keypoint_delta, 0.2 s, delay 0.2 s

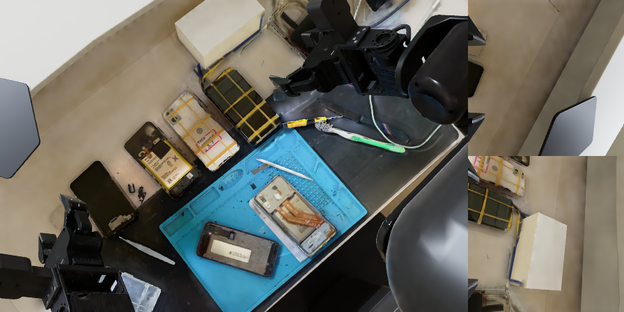R 93 791 317, -63 71 31, 57 16 81, 96. L -287 778 43, -50 59 64, 51 -40 76, 72. Camera 935, 0 98 18, 100 0 0

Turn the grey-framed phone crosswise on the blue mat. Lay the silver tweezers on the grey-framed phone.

R481507445509514484512514493 L531506507484529475519525466
